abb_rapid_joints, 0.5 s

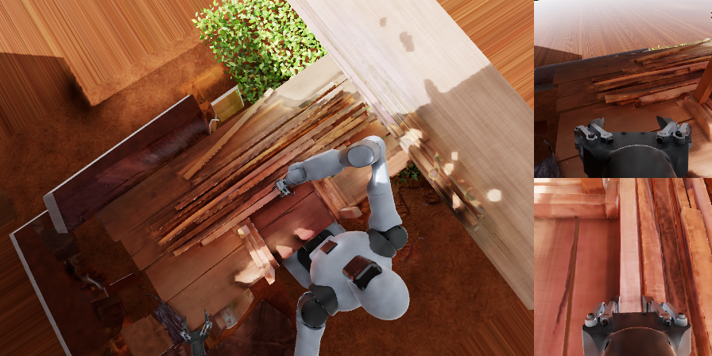R joints -128 -69 64 101 88 -14 -19, 438 -12 43, 7 42 -91, 99 -13 1, 36. L joints 147 -40 -119 -88 -54 16 67, 274 627 277, 75 -31 -59, -38 -92 1, 90. Camera 377 91 1531, 10 -9 -99, -67 -74 -1
T_ROB_R: MoveAbsJ [-128.1,-68.6,63.8,100.7,87.9,-14.1,-18.5], vmax, fine, tool0;
T_ROB_R: g_MoveTo 36.2;
T_ROB_L: MoveAbsJ [147.2,-39.6,-118.7,-88.3,-54.2,16.2,67.1], vmax, fine, tool0;
T_ROB_L: g_MoveTo 89.8;

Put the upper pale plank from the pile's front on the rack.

T_ROB_R: MoveAbsJ [-126.4,-67.9,64.1,101.7,88.2,-15.0,-19.3], vmax, fine, tool0;
T_ROB_R: g_MoveTo 0.0;
